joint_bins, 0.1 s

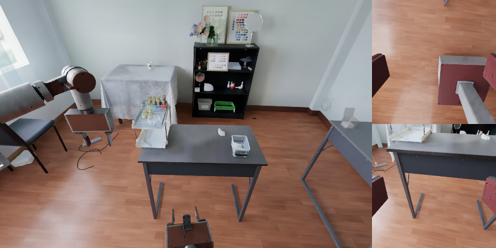R joints 110 -96 -151 -88 -48 63 66, 429 5 112, 94 13 -31, 13 -99 0, 84. L joints -161 -67 158 -71 -69 97 -46, 624 371 310, 1 0 -100, 5 -100 0, 84. Torso joints 84. Base. Head 0 36. Camera 54 -1 813, 82 0 -58, 0 -100 0

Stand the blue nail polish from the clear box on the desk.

128 128 128 128 128 128 128 255 128 128 128 128 128 128 128 255 128 129 128 128 128 128
